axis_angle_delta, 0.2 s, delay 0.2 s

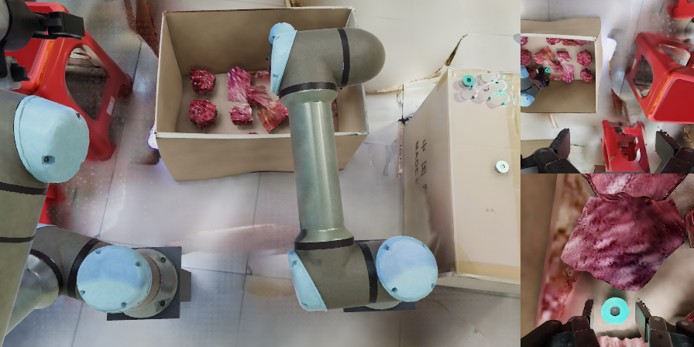R 686 -87 38, 0 0 -100, -98 -22 0, 47. L 368 322 814, 48 0 -88, 0 100 -1, 88. Camera -47 4 1377, 29 -1 -96, -4 -100 0

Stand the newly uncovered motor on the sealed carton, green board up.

right position: -0.2 0.1 -0.8; rotation: -0.02 0.99 0.12 0.2
left gripper: 8.8
